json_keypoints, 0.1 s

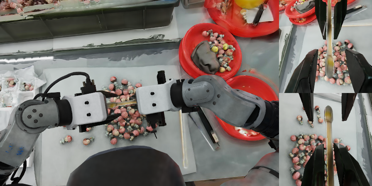R 238 -17 160, 18 77 -61, 97 -3 24, 11. L 231 28 176, 12 -80 -58, -97 3 -24, 35. Camera 98 -4 675, 29 -5 -95, -17 -99 0
{"right": {"points": [216.6, -109.6, 233.1, 222.5, -16.6, 155.8, 253.0, -17.5, 163.5]}, "left": {"points": [217.0, 124.3, 245.7, 204.5, 28.6, 169.2, 258.4, 27.2, 182.2]}}

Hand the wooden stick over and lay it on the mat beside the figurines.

{"right": {"points": [218.4, -110.2, 235.2, 230.9, -17.1, 159.8, 250.3, -17.8, 164.8]}, "left": {"points": [218.3, 123.1, 242.9, 207.0, 27.3, 166.1, 261.6, 26.2, 180.1]}}
